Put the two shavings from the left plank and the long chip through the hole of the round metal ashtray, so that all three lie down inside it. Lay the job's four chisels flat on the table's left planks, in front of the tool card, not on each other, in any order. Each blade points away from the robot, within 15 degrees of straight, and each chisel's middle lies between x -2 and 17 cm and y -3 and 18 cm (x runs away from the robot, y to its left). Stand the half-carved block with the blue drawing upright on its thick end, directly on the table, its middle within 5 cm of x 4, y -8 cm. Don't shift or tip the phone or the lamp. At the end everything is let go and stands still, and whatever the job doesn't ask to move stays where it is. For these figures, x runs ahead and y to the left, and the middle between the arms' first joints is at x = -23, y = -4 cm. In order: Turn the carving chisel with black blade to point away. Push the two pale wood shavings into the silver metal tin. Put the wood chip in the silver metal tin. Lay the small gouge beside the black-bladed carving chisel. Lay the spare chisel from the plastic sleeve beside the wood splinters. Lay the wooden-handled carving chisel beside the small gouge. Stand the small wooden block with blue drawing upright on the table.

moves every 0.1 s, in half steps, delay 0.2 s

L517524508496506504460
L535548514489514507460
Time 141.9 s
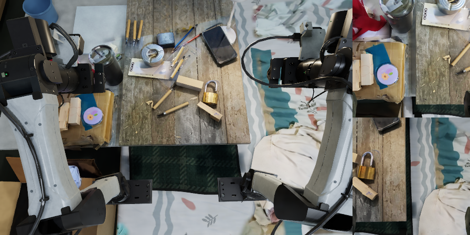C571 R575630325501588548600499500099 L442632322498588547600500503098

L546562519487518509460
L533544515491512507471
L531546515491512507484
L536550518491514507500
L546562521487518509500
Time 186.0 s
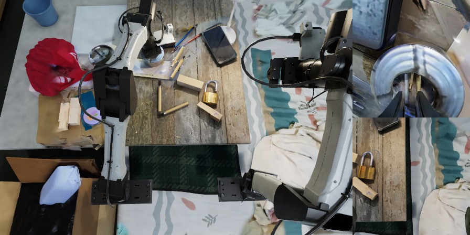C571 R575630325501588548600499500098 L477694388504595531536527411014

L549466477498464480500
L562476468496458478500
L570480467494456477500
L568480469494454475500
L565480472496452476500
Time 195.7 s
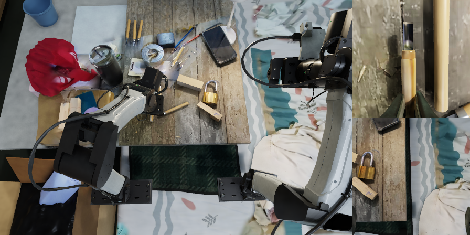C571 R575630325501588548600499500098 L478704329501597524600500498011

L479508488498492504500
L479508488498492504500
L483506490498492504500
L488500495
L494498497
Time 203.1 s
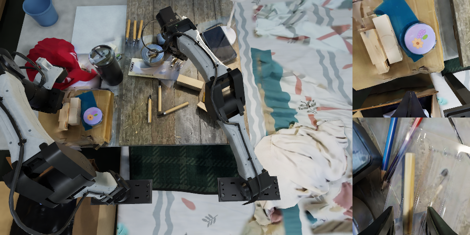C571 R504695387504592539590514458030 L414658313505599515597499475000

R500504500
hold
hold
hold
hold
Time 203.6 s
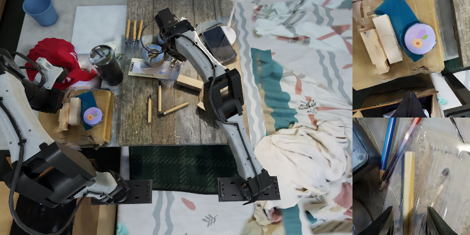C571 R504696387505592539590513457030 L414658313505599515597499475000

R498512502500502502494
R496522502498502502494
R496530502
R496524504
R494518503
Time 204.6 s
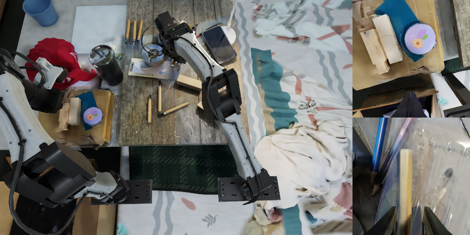C571 R504701387507593537589511456025 L414658313505599515597499475000

R494518495
R494518495
R497518494
R497518494
R497516494
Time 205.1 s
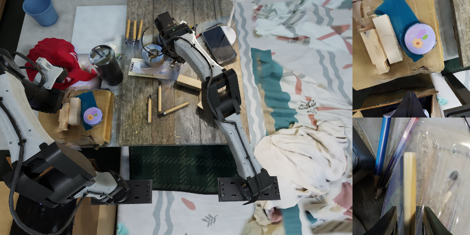C571 R503702388506592539588513455025 L414658313505599515597499475000

R497514492
R499512494
R498508496
hold
hold
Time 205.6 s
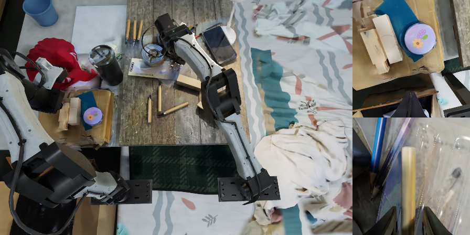C571 R503703388505593537588513455025 L414658313505599515597499475000

hold
R500502500498498500495
R500502500498498500495
R498500500498498500492
R500500500500498500492
R498500502500500500492
R500498502500500500494
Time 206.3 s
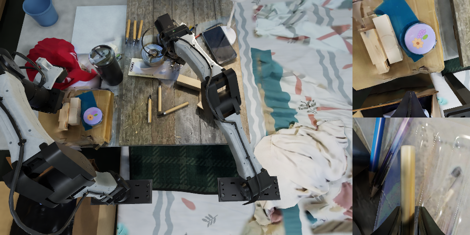C571 R503704387505593537588513455016 L414658313505599515597499475000

R502496504502500498495
R502496502502500498495
R502496502502500498495
R499462506508500503506
R497428512514500505500
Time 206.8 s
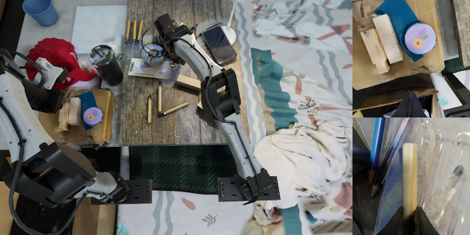C571 R502704387504593536588513455012 L414658313505599515597499475000

R497422512514500505500
R497414512515500508500
R494404497512486501500
R494396481509472495500
R491400467505458488500
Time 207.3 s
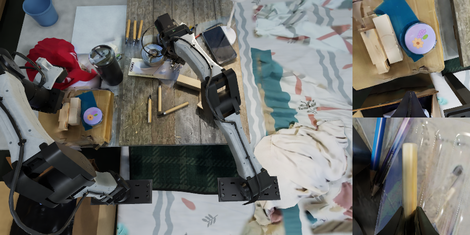C571 R503703387504593536589513455012 L414658313505599515597499475000

R488412459501452486500
R487432452498448484500
R489446453496446483500
R491448451495446485500
R491444453497446486500
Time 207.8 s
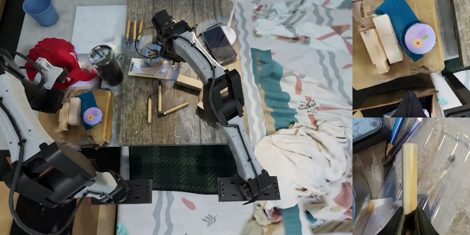C571 R501695381503594534598504478012 L414658313505599515597499475000

R489442453497446488500
R487442452497444488500
R487446452497444490500
R487448452497444490500
R487450450497444492500
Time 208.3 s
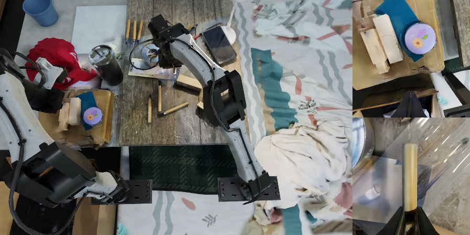C571 R499694372504596527599493511012 L414658313505599515597499475000

R487450450497444492500
R485450450497444492500
R485452452497444494500
R483454454497444494500
R485456452494444495500
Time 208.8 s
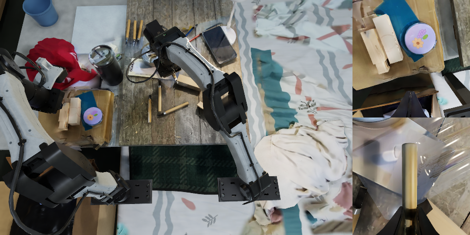C571 R496693363503598522589488544012 L414658313505599515597499475000

R483456452494444495500
R483456452496442498500
R481456454496442500500
R481456454496442500500
R481456454494442499500
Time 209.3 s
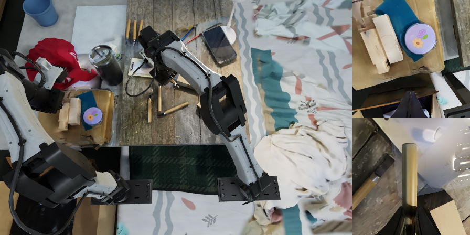C571 R493692355503599515568487572012 L414658313505599515597499475000

R479458452494442499500
R477458453496442502500
R474458457497442506500
R476458455495444506500
R479460454493444505500
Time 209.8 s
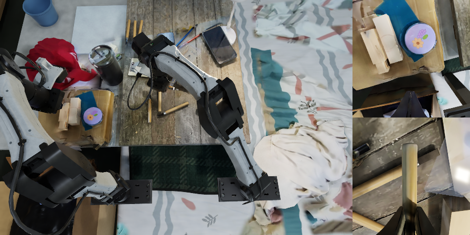C571 R489692347503600509538491592012 L414658313505599515597499475000

R477460453493442505500
R472460455495442508500
R470462457495442508500
R468462459495442510500
R468464461495442510500
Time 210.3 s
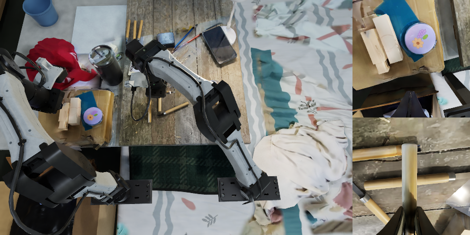C571 R485692339503600502505498600012 L414658313505599515597499475000

R465464464495442512500
R463470464495442512500
R463476464493442511500
R464484462491442511500
R462492462489444511500
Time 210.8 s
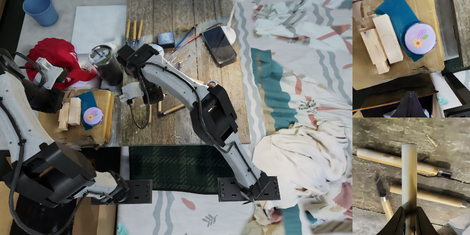C571 R480690331501600497470503595012 L414658313505599515597499475000

R464496460489444511500
R462498460489442511500
R462496460491442513500
R460496462491442513500
R462496462489444513500
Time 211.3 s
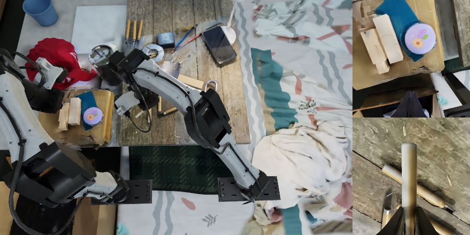C571 R474690325500600491439507579012 L414658313505599515597499475000

R460498462488444515500
R460500462488444515500
R460500462488442515500
R458504461490442517500
R458506461490444519500
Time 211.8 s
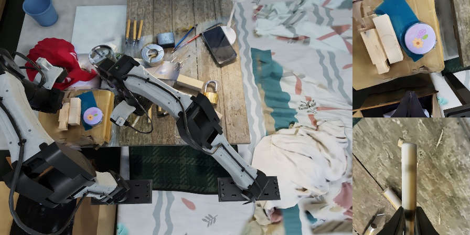C571 R467692318499599484416508553012 L414658313505599515597499475000

R461514464490448517500
R465518468490456515500
R473520473491462513500
R480510480493474511500
R487506487493484509500
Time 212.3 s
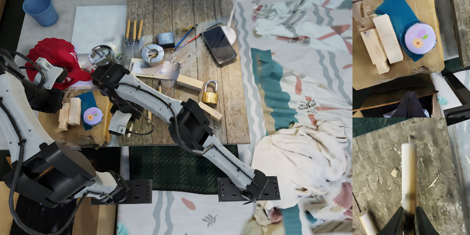C571 R460698313498598479403503524012 L414658313505599515597499475000

R489504491495490508500
R491510491496494504500
R493514493496496502500
R493508493
R490504495497498506500
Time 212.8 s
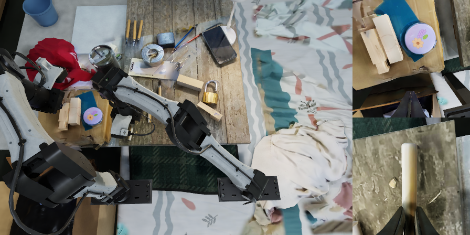C571 R460701311499597476401503515012 L414658313505599515597499475000

R490504495497498506500
R493508493
R497506490
R499506490
R499506492
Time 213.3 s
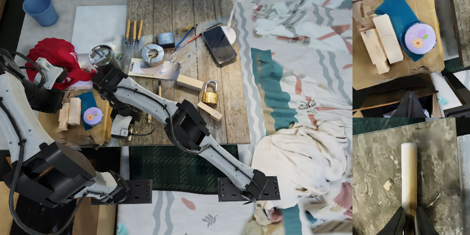C571 R459703311499597476401502514012 L414658313505599515597499475000

R499506490
R499506490
R499506490
R501502492
R501498492
R500496496
R500496496
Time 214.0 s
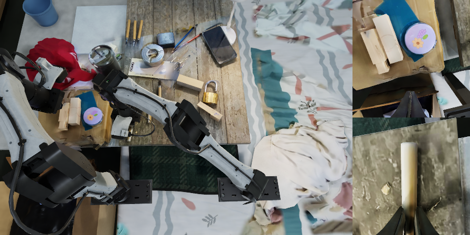C571 R459704311498597474401502514012 L414658313505599515597499475000

R500496496498498500514
R500496496498500500511
R498498498500500500505
R500498502
hold
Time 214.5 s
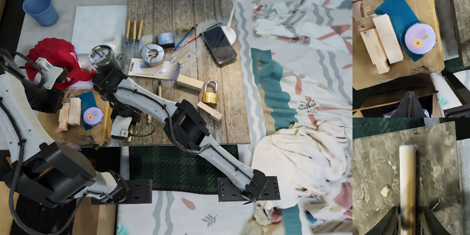C571 R458704310498596474401502514023 L414658313505599515597499475000

R500498504
R493464507505500507500
R487430513511500515500
R487426513512500517500
R487420511512500517500
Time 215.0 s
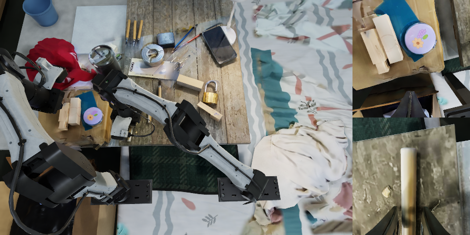C571 R458703310498596473401502514023 L414658313505599515597499475000

R510426519513514511507
R535444528514528503507
R557458534513540495500
R570466541513548491500
R573470550515554491500
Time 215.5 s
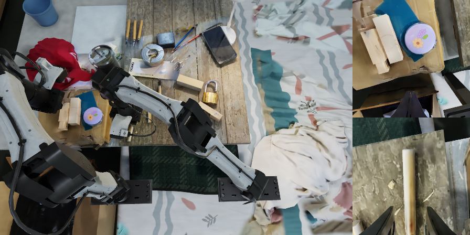C571 R460697310494597477402498518029 L414658313505599515597499475000

R575474550517556492500
R574474548517556492500
R576474546517556492500
R576476546517556492500
R576478546517554492500
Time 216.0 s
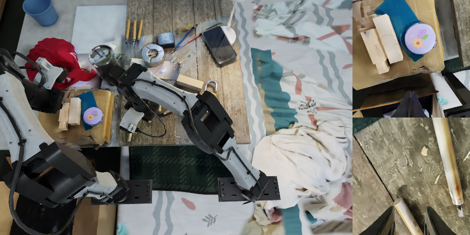C571 R473697316495599484411503546029 L414658313505599515597499475000

R576480546517554494500
R576482546519556494500
R572482544519554496500
R564480541517548496500
R555480536514540497500
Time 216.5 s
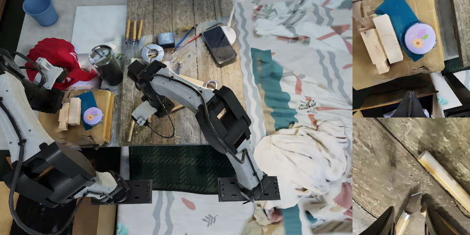C571 R486698322497600491430505571029 L414658313505599515597499475000

R537480528514528499500
R534482524512524499500
R532482523512522499500
R532482525514522501500
R532480525514522501500
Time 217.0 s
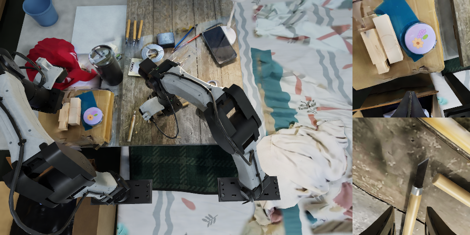C571 R494699325499600494444504583029 L414658313505599515597499475000

R530478523512520501500
R528480523512520501500
R528482523512518501500
R524480521512516501500
R520478520512512501500
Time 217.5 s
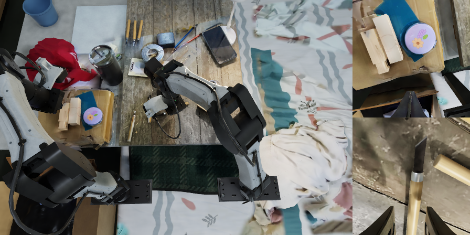C571 R497700326499600497452503588029 L414658313505599515597499475000

R514476518510510501500
R514476518510508501500
R512476517510508501500
R512476517510508501500
R511478513508506501500
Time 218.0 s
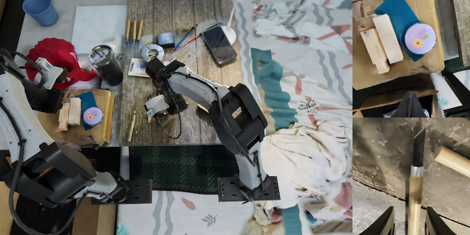C571 R498701327499600498455502589029 L414658313505599515597499475000

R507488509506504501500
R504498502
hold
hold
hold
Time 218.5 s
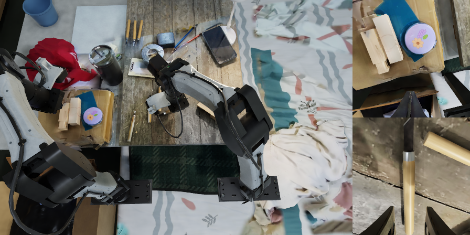C571 R500698329499600502458498591029 L414658313505599515597499475000

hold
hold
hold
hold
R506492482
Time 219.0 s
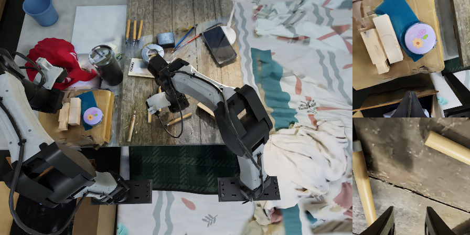C571 R500698329499600502458498591029 L414658313505599515597499475000

R511488469500496502500
R510482463
R504486476
R502498478
R500508476
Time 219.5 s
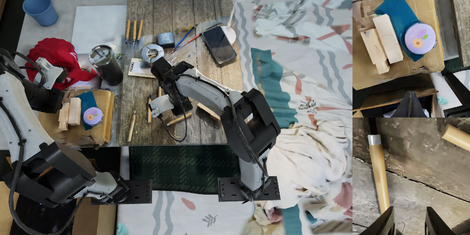C571 R503696325498600502458497591029 L414658313505599515597499475000

R501510474
R496508476500496500500
R496506478
R498506478
R498506478500496500500
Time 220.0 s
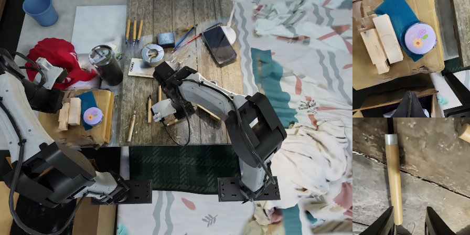C571 R504697322498600503458497591029 L414658313505599515597499475000

R496504481
R495502487
R493502491
R493502493
R495500493
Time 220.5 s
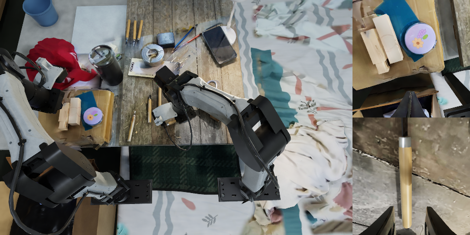C571 R505697319498600503457497590029 L414658313505599515597499475000

R493500493
R494500495
R496500498
hold
R500500500
R500514498498500498500
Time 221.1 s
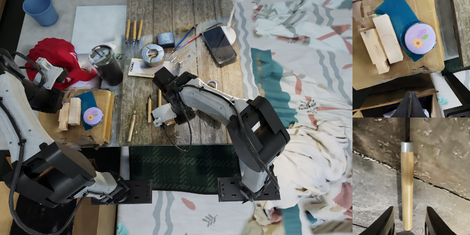C571 R504697319498600503456497590029 L414658313505599515597499475000

R498522498
R498530498496500496500
R503530494494500495500
R505534494494502495500
R505538494493502493500
R507542493493502493500
R505542492493500493500
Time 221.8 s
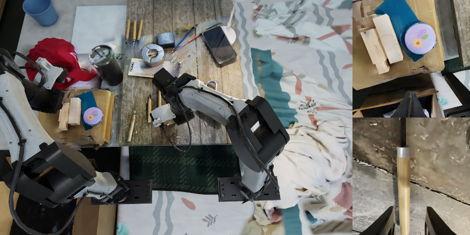C571 R503699319497600504456495590029 L414658313505599515597499475000

R505540492493500493500
R505536492493500493500
R507530493493500493500
R507526493493500493500
R507524495495500493500
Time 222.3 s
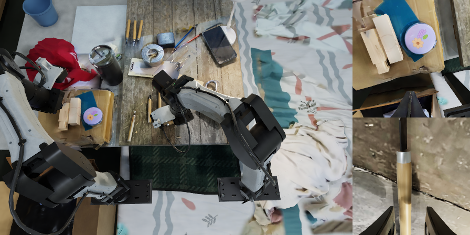C571 R503702319498600503456497590029 L414658313505599515597499475000

R505524494494500495500
R505524492494500495500
R505518494494500495500
R502512496
R500504500
hold
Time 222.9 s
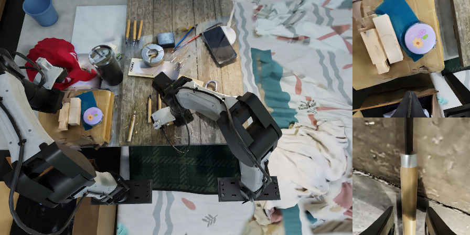C571 R504705318500600500456500590029 L414658313505599515597499475000

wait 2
R498498502502500500495
R498498502502500500495
R500498502500500500492
R500498502500502500492
R500498502502500502492
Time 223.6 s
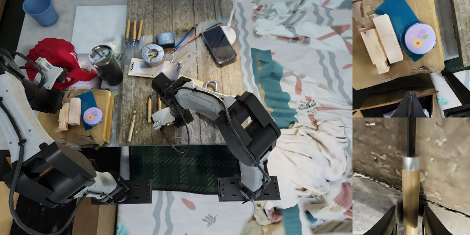C571 R504705318501600500456500590023 L414658313505599515597499475000

R500498504502500502492
R500498500500500500493
R502498502500500500495
R500498502500500500495
R500498502500500500495
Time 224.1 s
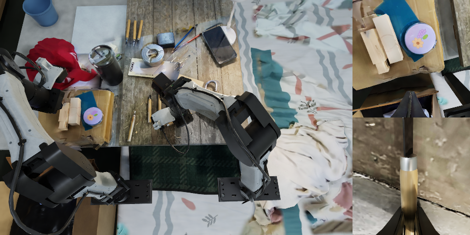C571 R504705318501600500456500590012 L414658313505599515597499475000

R500498502500500500506
R493464509509500509500
R486430517518500518500
R484422516520500518500
R489428513518500516500
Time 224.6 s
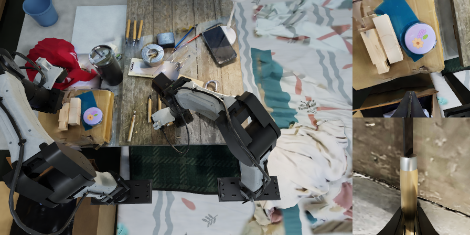C571 R504704318500600501456499590012 L414658313505599515597499475000

R493458509507516511500
R493474509501532508500
R491478511497546508500
R488480515497554508500
R491486513495556506500
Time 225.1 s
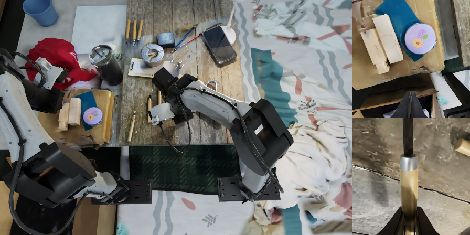C571 R502696320493599508464490593012 L414658313505599515597499475000

R491494509494558503500
R493500509492560503500
R493500511494560503500
R493500511494560503500
R491498511494560503500
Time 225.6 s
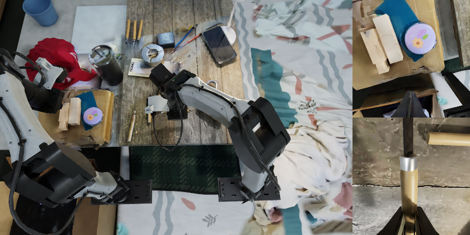C571 R500694322493599508496492600012 L414658313505599515597499475000

R491500511494560503500
R491500511494560503500
R493500509494560503500
R493500509494560503500
R493500511494560503500
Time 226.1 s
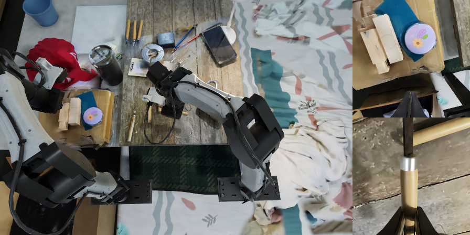C571 R498695323494600506531496595012 L414658313505599515597499475000

R493500511494560503500
R493500511494560501500
R493502511494560501500
R493502513496560504500
R495502514496560502500
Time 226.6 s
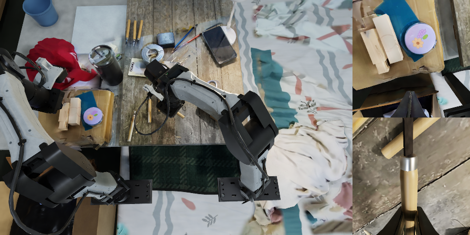C571 R497695325496600504562499578012 L414658313505599515597499475000

R495502514494562501500
R495502514494562501500
R495504514496562502500
R495504514496562502500
R495504514496562502500
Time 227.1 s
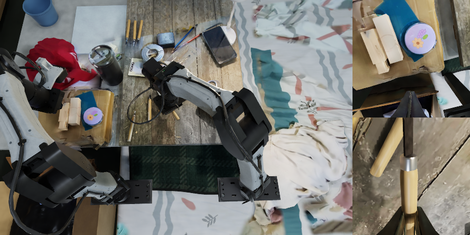C571 R496696326497600503585501552012 L414658313505599515597499475000

R495506514496562502500
R497510514496562502500
R497512514496562500500
R499518512494544499500
R501520508496528498500
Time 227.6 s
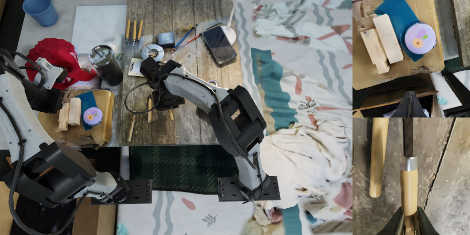C571 R494698328498600502598501519012 L414658313505599515597499475000

R503520506496516498500
R501518506496510498500
R501512506498506500500
R501512508498504500500
R501512506
